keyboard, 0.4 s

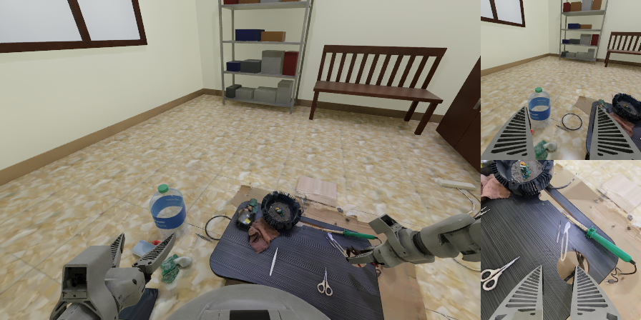R 430 668 395, -19 90 39, 89 -1 46, 57. L -230 433 302, 0 34 94, 100 -3 1, 119. Base. Camera 727, 0 55 84, 100 -1 0

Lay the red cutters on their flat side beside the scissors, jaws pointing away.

R> d4 r1 w4 i1 q3 x4
